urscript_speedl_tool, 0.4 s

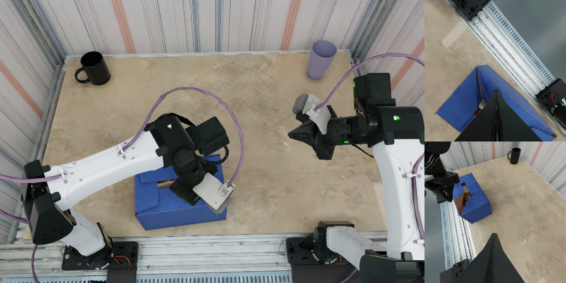R 181 630 374, -70 64 30, 39 1 92, 0. L -25 740 265, 25 95 -20, -63 0 -78, 0. Camera 936, -1 87 50, 100 1 0

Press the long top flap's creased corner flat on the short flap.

speedl(in_tool([0.000, 0.000, 0.000, 0.00, 0.00, 0.00]), a=5) # right
rq_move(255) # right
speedl(in_tool([-0.001, 0.002, 0.005, -0.02, -0.01, 0.00]), a=5) # left
rq_move(255) # left
